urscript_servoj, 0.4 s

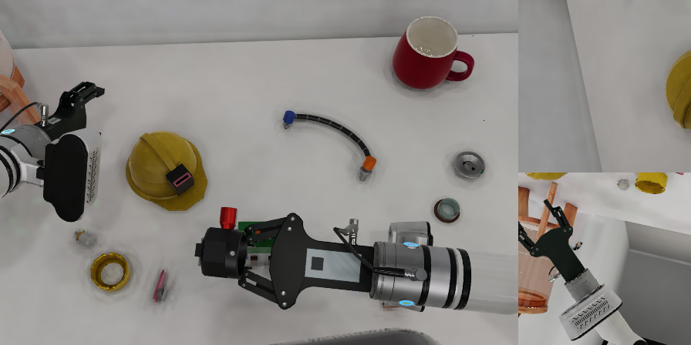R joints 0 109 -112 -81 124 62 54, 265 28 241, 23 97 0, -94 22 -27, 18. L joints -36 -83 140 69 -45 -13 63, 528 198 106, 69 -31 -65, -60 27 -76, 59. Camera 98 21 775, 43 -5 -90, -12 -99 0
servoj([-0.0001, 1.8984, -1.9549, -1.4072, 2.1699, 1.0818, 0.9462]) # right
rq_move(181) # right
servoj([-0.6354, -1.4460, 2.4435, 1.1986, -0.7894, -0.2302, 1.0977]) # left
rq_move(13) # left

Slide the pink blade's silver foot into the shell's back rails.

rq_move(236) # right
servoj([-0.8421, -1.3594, 2.7178, 1.1937, -1.1215, -0.3296, 1.0208]) # left
rq_move(12) # left
